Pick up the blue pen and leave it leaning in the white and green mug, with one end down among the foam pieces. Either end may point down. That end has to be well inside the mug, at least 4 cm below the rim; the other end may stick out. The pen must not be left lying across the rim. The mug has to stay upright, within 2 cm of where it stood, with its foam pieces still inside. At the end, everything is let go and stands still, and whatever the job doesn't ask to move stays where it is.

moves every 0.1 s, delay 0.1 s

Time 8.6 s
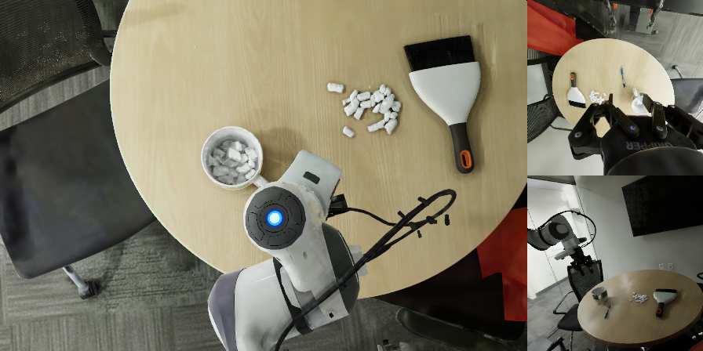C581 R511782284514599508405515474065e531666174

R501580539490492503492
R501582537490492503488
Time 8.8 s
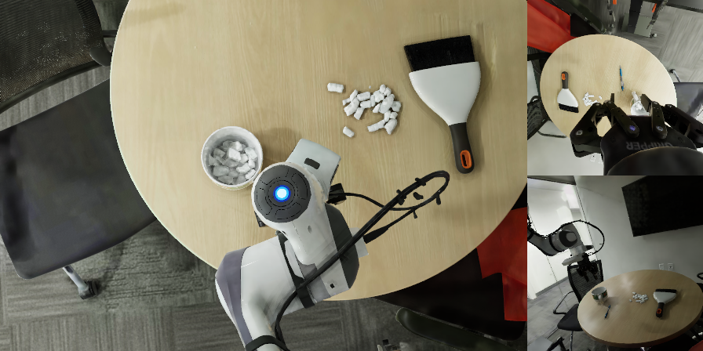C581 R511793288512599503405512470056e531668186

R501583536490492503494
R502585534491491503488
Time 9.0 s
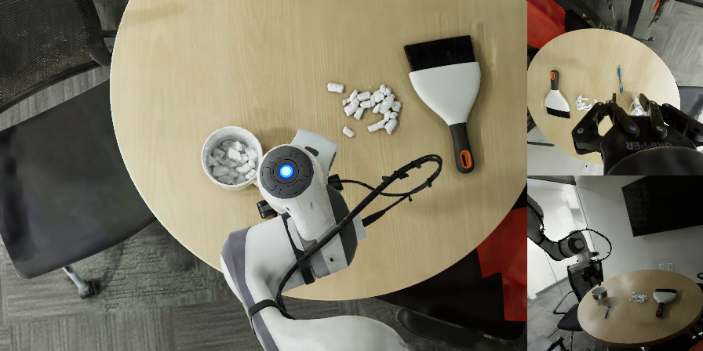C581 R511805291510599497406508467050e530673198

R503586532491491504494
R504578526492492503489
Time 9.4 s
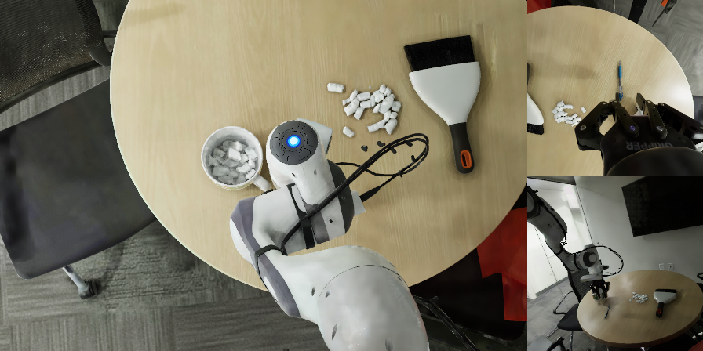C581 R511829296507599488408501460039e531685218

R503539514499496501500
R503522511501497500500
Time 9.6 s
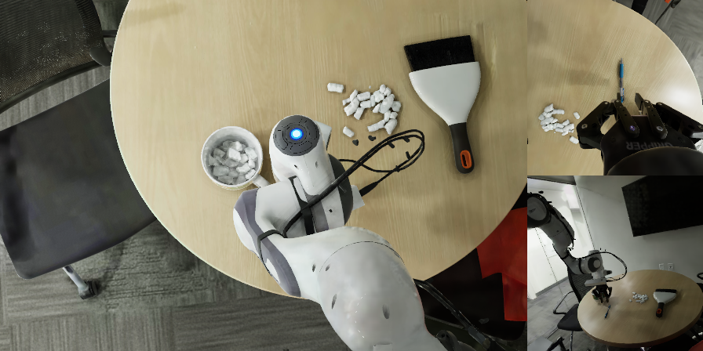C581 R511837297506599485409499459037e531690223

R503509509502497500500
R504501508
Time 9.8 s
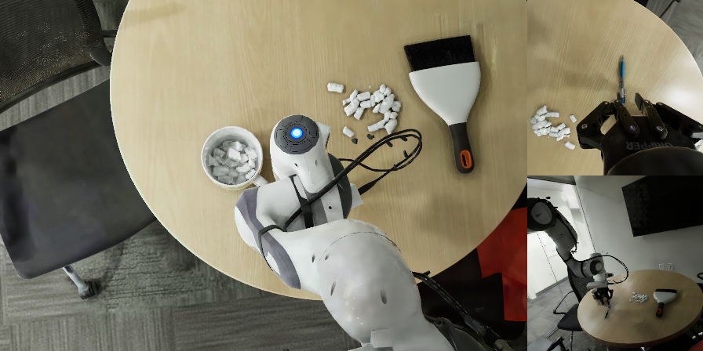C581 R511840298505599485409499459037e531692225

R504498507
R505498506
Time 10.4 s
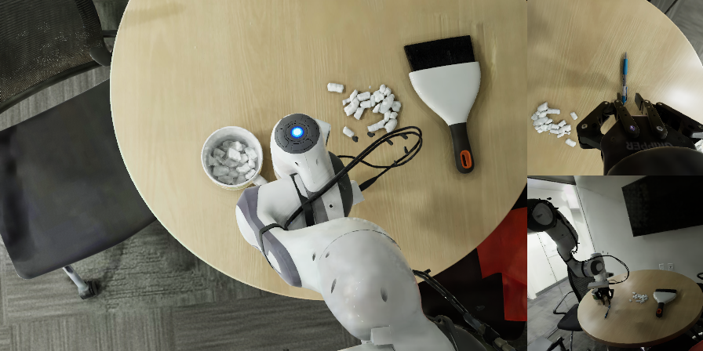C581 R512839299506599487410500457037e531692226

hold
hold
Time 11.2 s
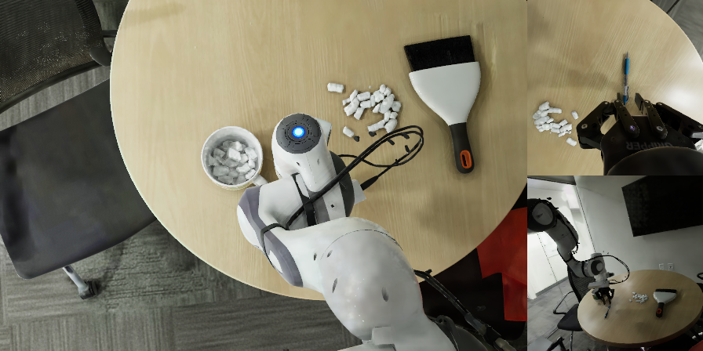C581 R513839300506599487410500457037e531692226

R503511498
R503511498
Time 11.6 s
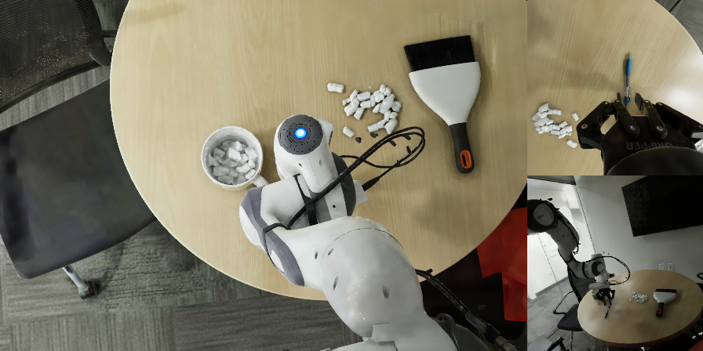C581 R514841300506599487410500457037e531693227

R502511498
R502512498
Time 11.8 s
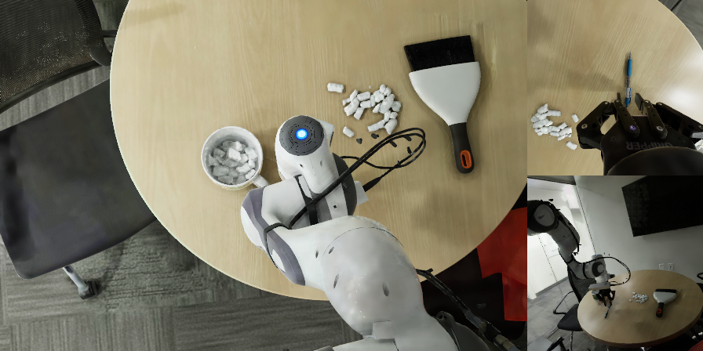C581 R514842299506599487410500457037e531693227

R501512498
R501511498
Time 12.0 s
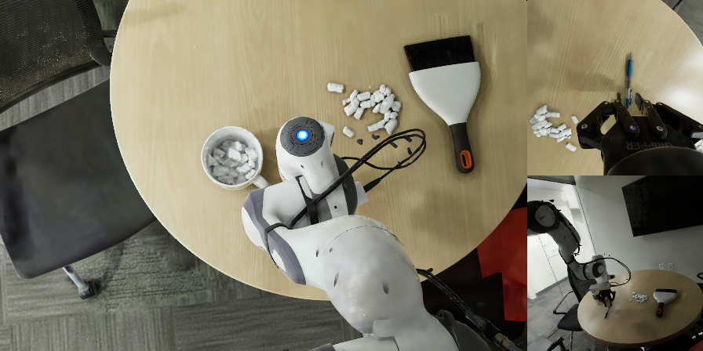C581 R514843299506599487410500457037e531694228

R500512498
R500513498
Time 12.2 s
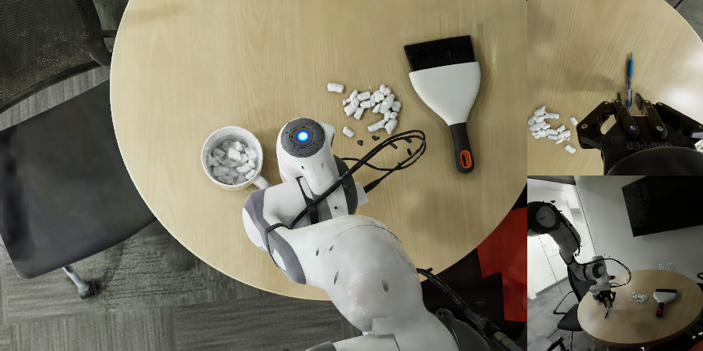C581 R514844299506599487410500457037e531695228

R500512498
R500510499
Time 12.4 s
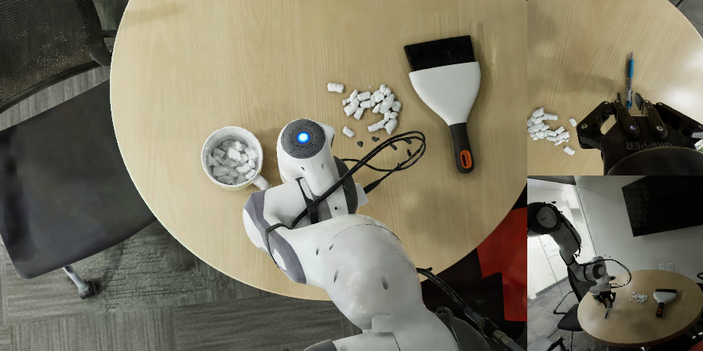C581 R515846299506599487410500457037e531695229

R500508499
R500507500
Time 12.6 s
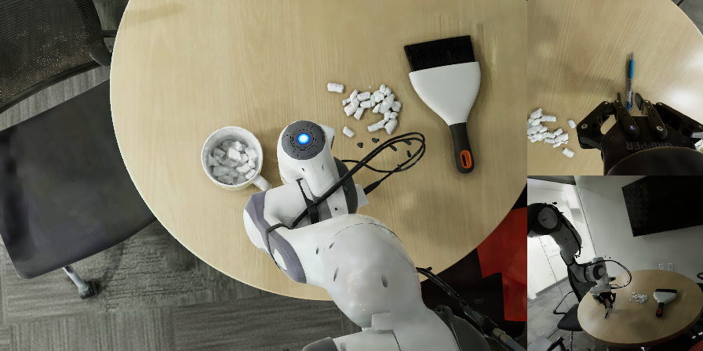C581 R515846299506599487410500457037e532696229

R499506500
R499507500
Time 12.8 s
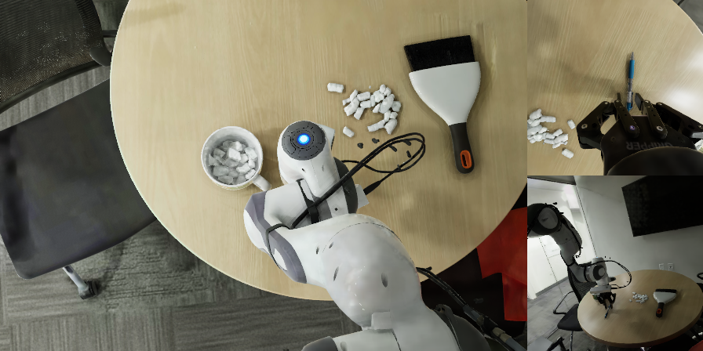C581 R515847299506599487410500457037e532696229

R499507500
R499507500
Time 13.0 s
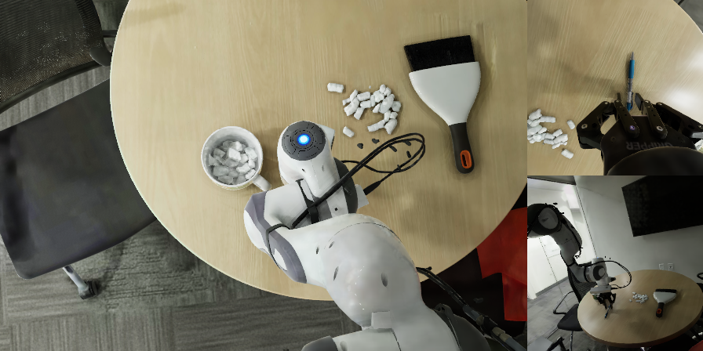C581 R515847299506599487410500456037e532696229

R499507501
R500507501
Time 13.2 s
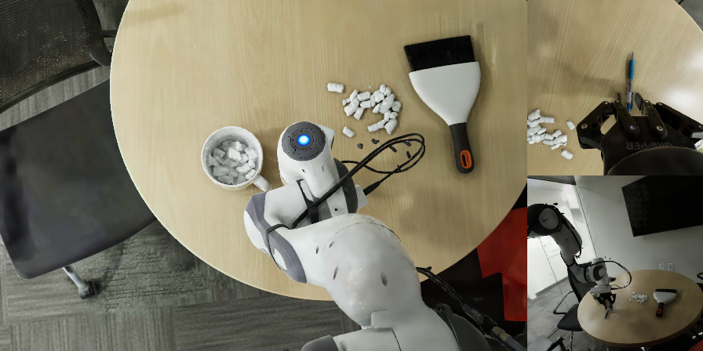C581 R515848298506599487410500456037e532696229

R500507501
R500506501
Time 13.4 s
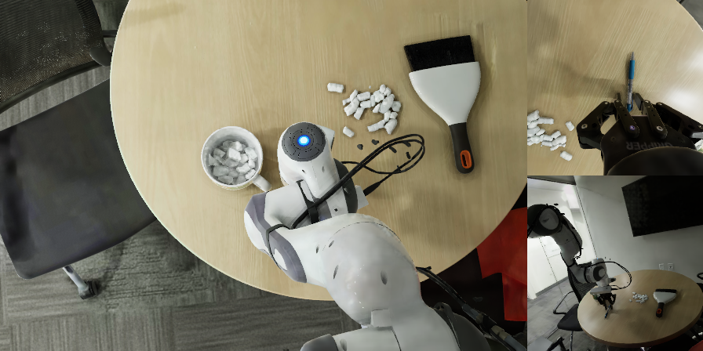C581 R515848298506599487410500456037e532696230

R499506502
R499506502
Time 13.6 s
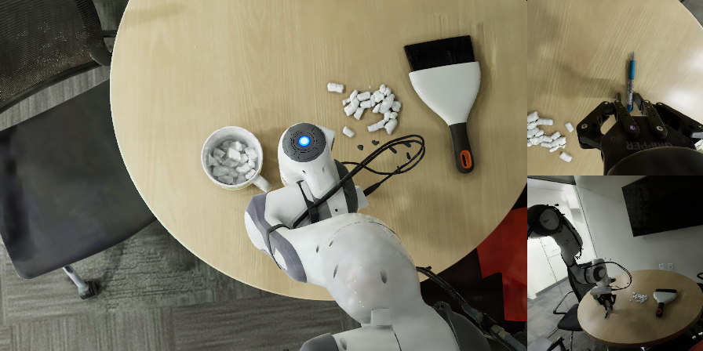C581 R515849298506599487410500456037e532697230

R499505502
R499505502
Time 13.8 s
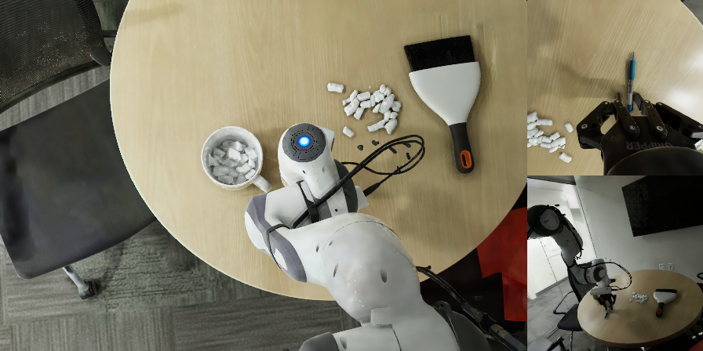C581 R515849298506599487410500456037e532697230

R499505502
R499506502
R499507502
R500500500
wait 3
R500500500500500500462
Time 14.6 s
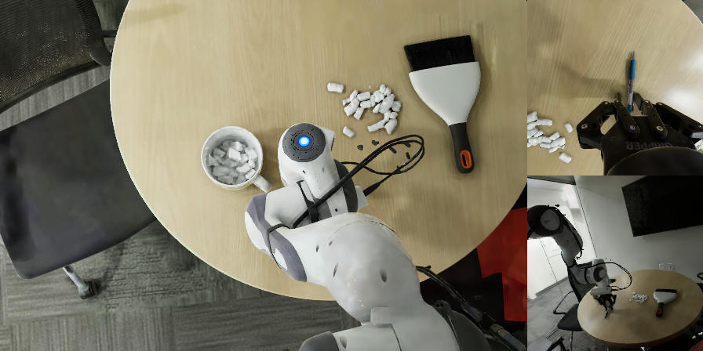C581 R515849298506599487410500456037e532697230

R500499500500500500462
R500499500500500500464
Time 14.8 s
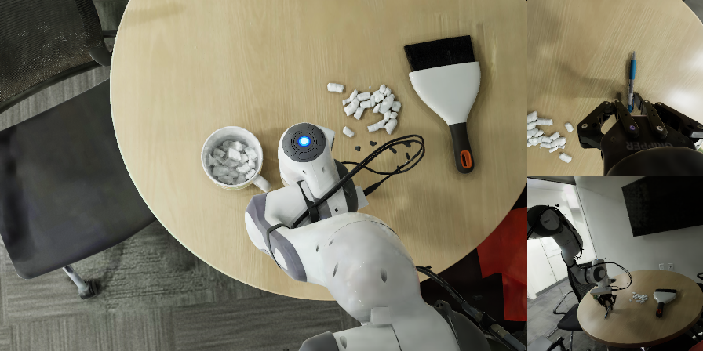C581 R515849299506599488410500456025e532697230

R499500498500500500475
R499500498500500500484
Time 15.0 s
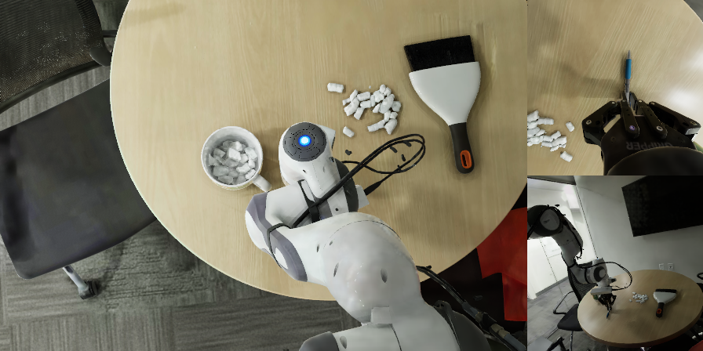C581 R515849299506599488410500456014e532697230

R499500498500500500486
R499500498500500500486
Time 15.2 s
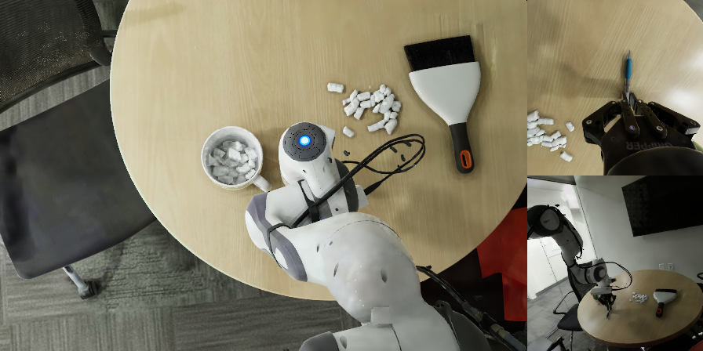C581 R515849299506599488410500456014e532697230

R499500498500500500486
R499500498
R499500498
R499491498
R499482497501499501490
R493465499504495504490
R488450502507492508490
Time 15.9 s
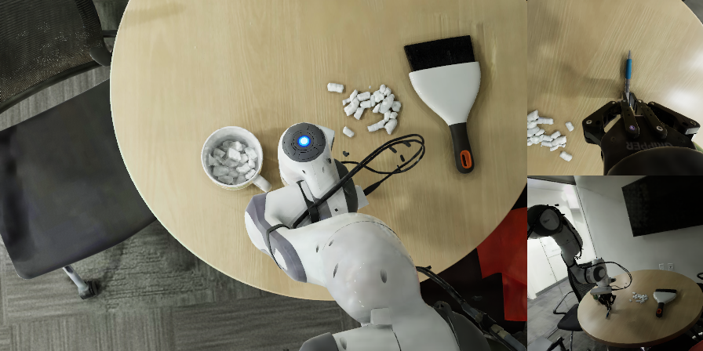C581 R514847299506599489411500455014e532695229

R478437507511489511490
R471431510513488513490
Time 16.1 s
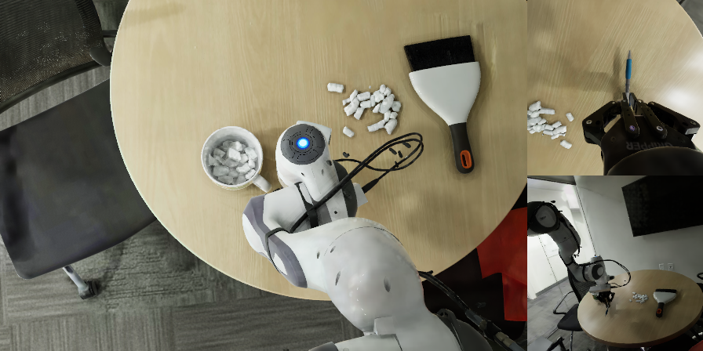C581 R511840301502600494413498450014e533692225

R463432514514486515490
R458437516514485515490
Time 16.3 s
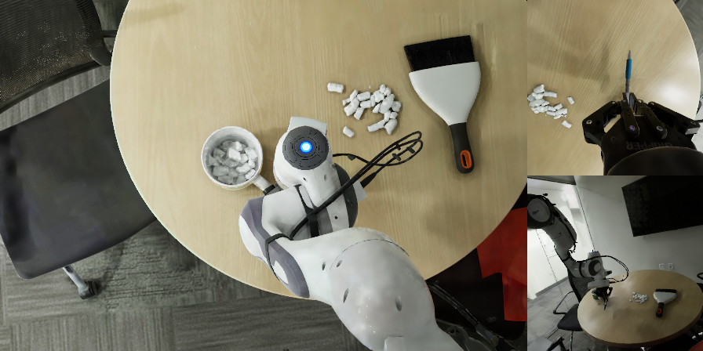C581 R505831304495600501417497444014e534687221

R454444519515485516490
R452450522516484516490
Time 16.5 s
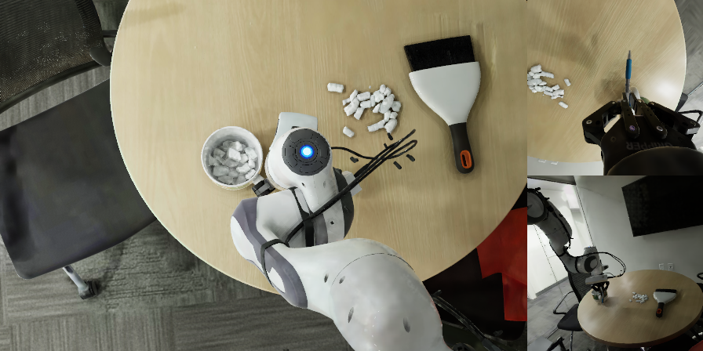C581 R497822307487599508422495437014e536684217

R451457524516484516490
R451462526516484516490
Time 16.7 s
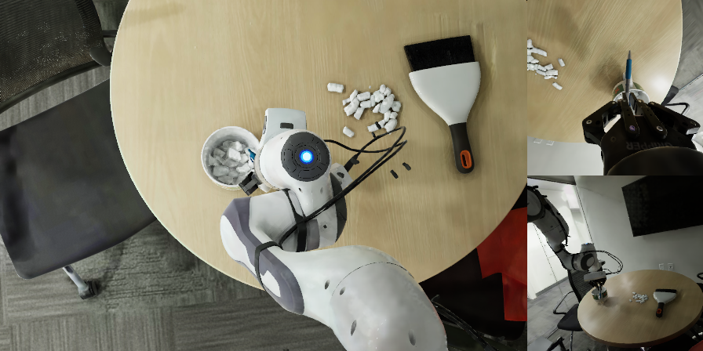C581 R489815310478596515428494431014e537682215

R451469528516484516490
R450475530516484517490
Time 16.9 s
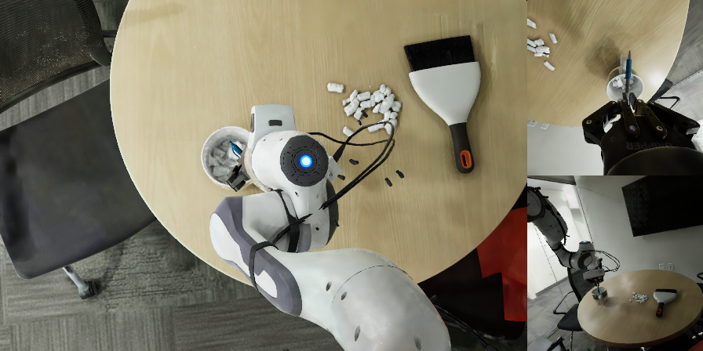C581 R481810313470593521435496424014e539682215

R455484529515485516490
R460491530513487516490
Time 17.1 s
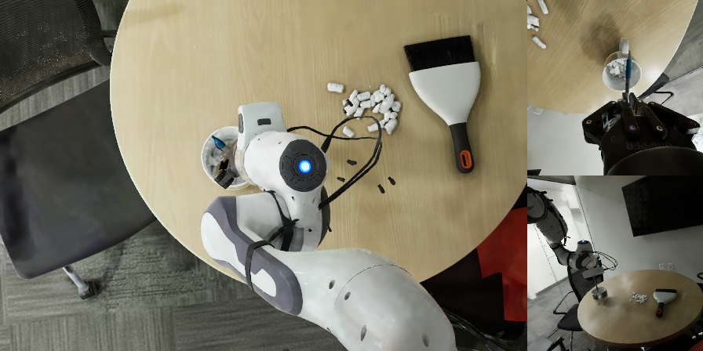C581 R474807315462589525442498419014e541684217

R470497528510490513490
R478499526508493512490
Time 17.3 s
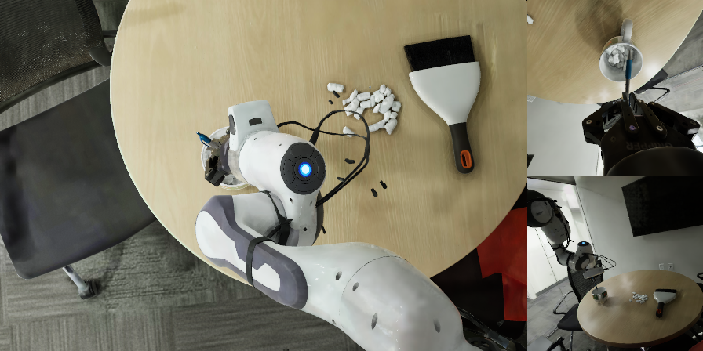C581 R469807317456586527448500415014e545687220

R487499521505496509490
R493496517503498506490
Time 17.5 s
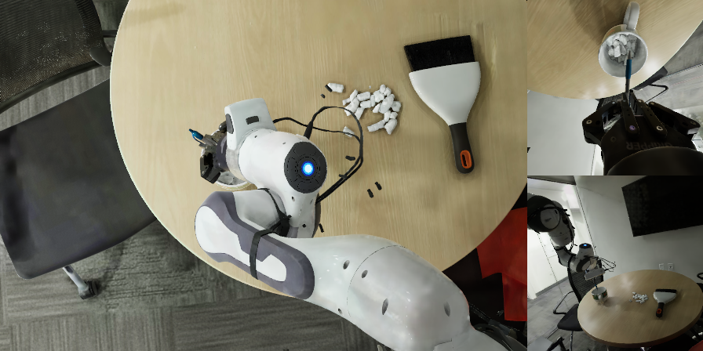C581 R467808319452583528450500413014e547690223

R497494515502500504490
R498492513502500503490
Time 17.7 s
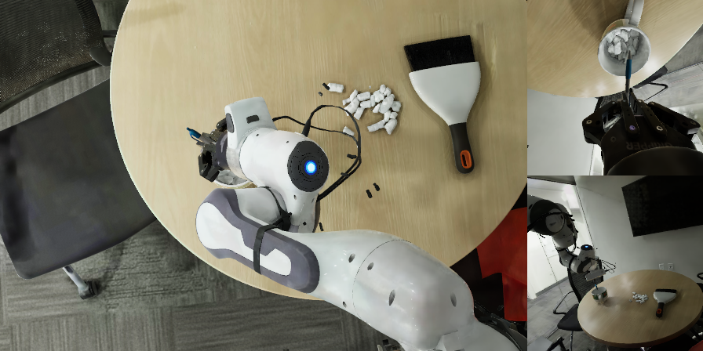C581 R466809320450582528451500413014e548692224

R499492512502500503490
R499493511
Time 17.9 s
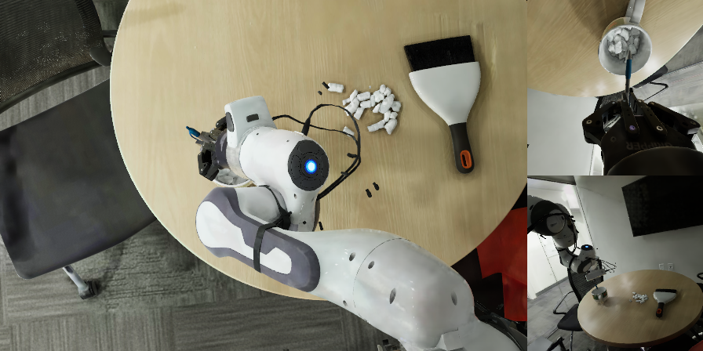C581 R466808320450582528451500413014e549692225

R501495510
R501497507
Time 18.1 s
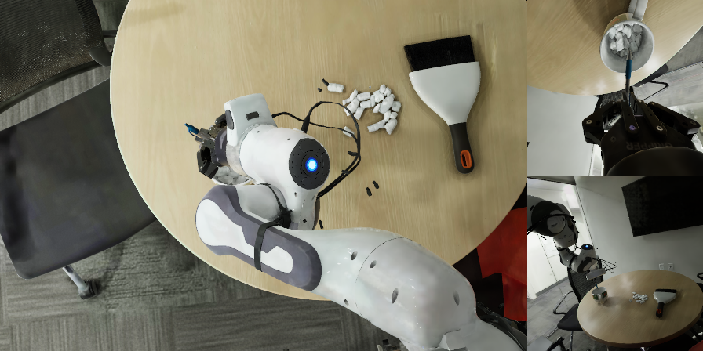C581 R466807322449581529451501413014e549692225

R500499503
hold
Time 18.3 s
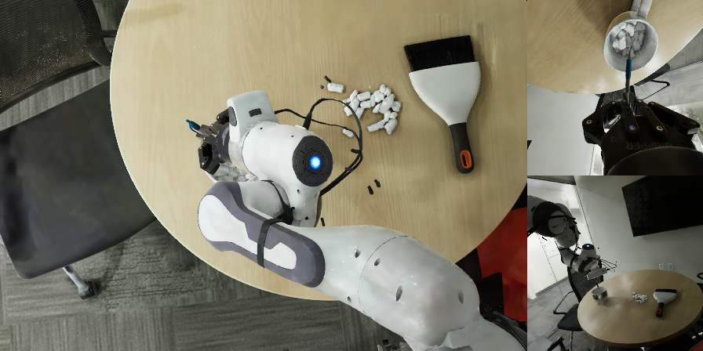C581 R466807323449580530451500413014e550693225

R499500498
R499500498
